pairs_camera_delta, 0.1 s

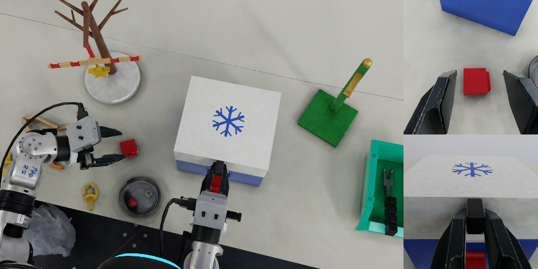R 30 64 834, 20 -91 37, 98 19 -6, 14. L -166 21 932, 84 -4 54, 25 91 -32, 44. Camera 946, 0 -31 -95

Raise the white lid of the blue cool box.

R: position x=+3 y=-14 z=-18 rotation rx=+4.2 ry=+0.8 rz=-0.3 grip=-7 | L: rotation rx=+0.0 ry=-0.1 rz=+0.0 grip=+1
